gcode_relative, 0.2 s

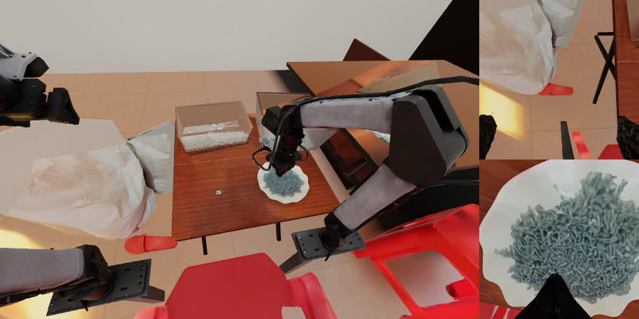R 227 -213 66, -6 -3 -100, 38 -93 0, 1. L 273 348 306, 44 -2 -90, -3 -100 1, 94. Camera -104 28 577, 62 -17 -77, -19 -98 7

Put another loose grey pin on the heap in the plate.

T1 G91 G1 X-0.3 Y-4.2 Z-8.9 A0.2 B-0.1 C-0.2 S0.0
